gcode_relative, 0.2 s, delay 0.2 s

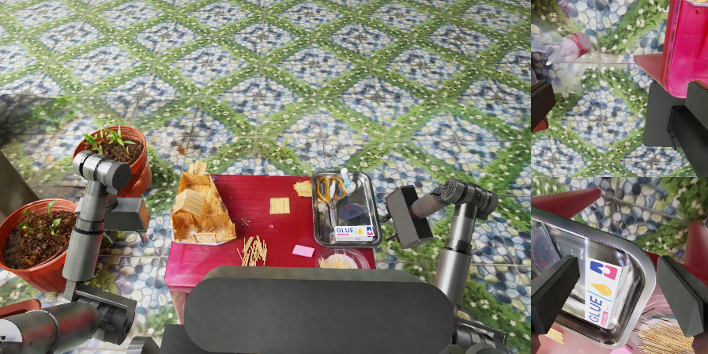R 547 -316 73, 25 19 -95, -93 -22 -29, 49. L 457 419 139, 0 1 -100, 2 -100 -1, 80. Camera -37 25 987, 65 2 -76, 3 -100 0

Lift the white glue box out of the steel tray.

T1 G91 G1 X5.7 Y15.1 Z3.2 A2.8 B5.9 C-2.6 S48.8
